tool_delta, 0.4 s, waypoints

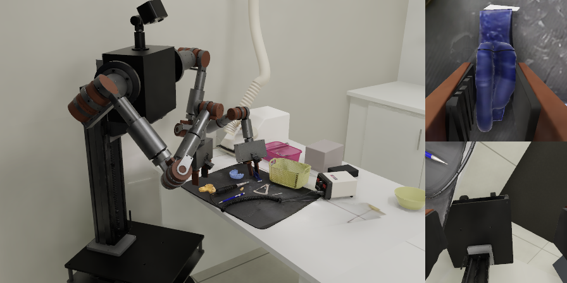R -48 722 1563, 0 100 0, -42 0 -91, 71. L 194 840 1881, 16 94 -30, -88 0 -48, 23. Camera 870, 0 34 94, 100 0 0

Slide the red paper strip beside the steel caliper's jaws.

R501504499500500500501 L516516514506500480497
